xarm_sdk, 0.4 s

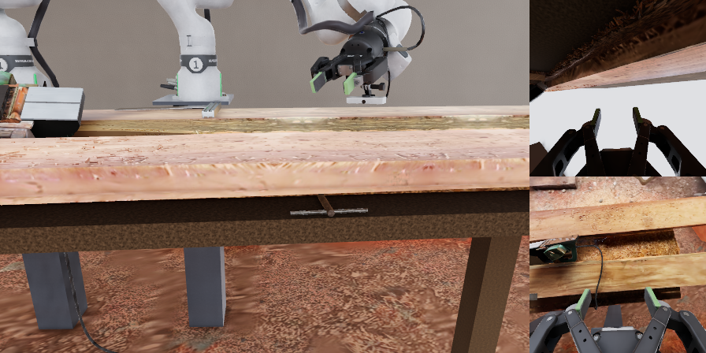R 347 -359 481, 48 -2 -88, 0 -100 2, 85. L 585 624 169, 72 -56 -41, 62 79 0, 55. Camera 1267 494 217, -95 1 -30, 2 100 0
right.set_servo_cartesian([347.3, -359.2, 481.1, 178.7, -28.6, 0.7])
right.set_gripper_position(848)
left.set_servo_cartesian([585.0, 624.1, 169.1, 179.3, 65.6, 141.3])
left.set_gripper_position(548)

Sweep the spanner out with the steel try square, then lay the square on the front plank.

left.set_servo_cartesian([592.4, 633.1, 142.5, 180.3, 71.2, 145.0])
left.set_gripper_position(550)
